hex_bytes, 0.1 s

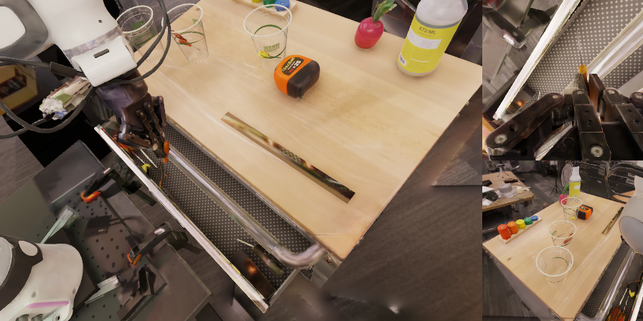R -243 419 271, 11 93 -36, 20 34 92, 11. Camera 451, -18 86 47, 98 20 0

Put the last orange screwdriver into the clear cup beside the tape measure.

7FD805804800800800FFF
